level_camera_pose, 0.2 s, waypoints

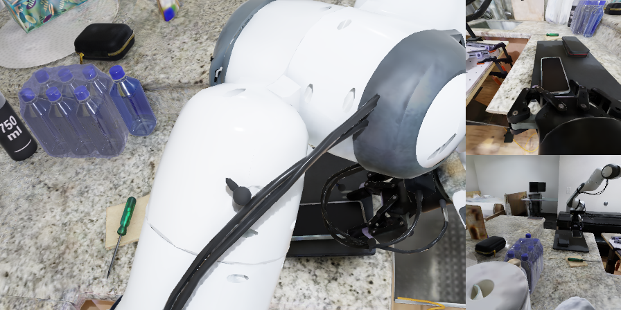R 26 754 567, -88 47 10, 12 0 99, 72. Camera 789, -17 69 70, 97 24 0
R507688392412547510512500599072

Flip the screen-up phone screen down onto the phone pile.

R515688391412546510512500599032
